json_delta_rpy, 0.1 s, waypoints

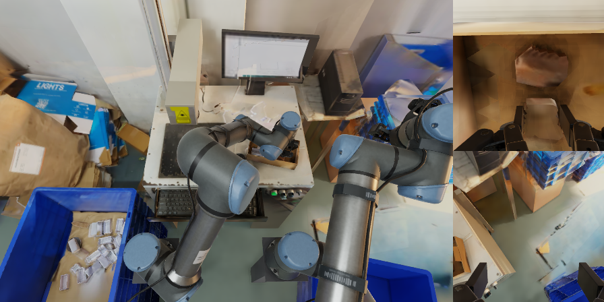R 269 -519 416, 39 -28 -88, -60 -80 -1, 88. L 493 -296 23, 18 -11 -98, 24 97 -6, 39. Camera -129 -2 1048, 51 -2 -86, -1 -100 2

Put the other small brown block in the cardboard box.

{"right": {"position": {"x": -0.8, "y": -0.8, "z": 0.0}, "rotation": {"roll": 0.0, "pitch": 0.0, "yaw": -0.1}}, "left": {"position": {"x": -0.3, "y": 0.4, "z": -0.7}, "rotation": {"roll": 0.0, "pitch": 0.1, "yaw": 0.0}, "grip": 0.30}}
